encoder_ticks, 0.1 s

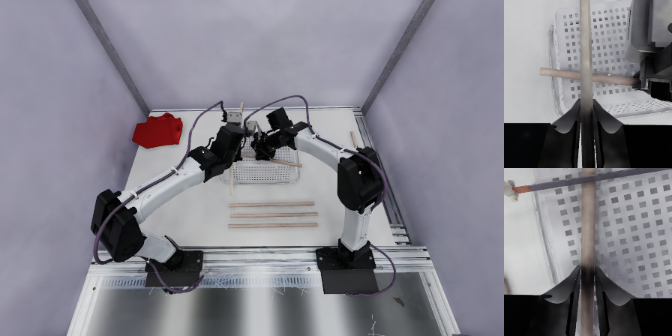R joints 31 113 89 -32 -29 -36, 381 -2 123, 18 68 -71, 97 -25 1, 14. L joints -41 86 69 -22 -28 -19, 354 85 212, 82 -11 -56, -13 -99 -1, 10. Camera -114 14 860, 51 1 -86, -1 -100 -2
2396,3330,3061,1683,1718,1637,14,1579,3026,2833,1796,1731,1830,10

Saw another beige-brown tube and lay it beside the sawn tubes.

2396,3330,3061,1683,1718,1637,0,1552,2938,2736,1792,1732,1828,0
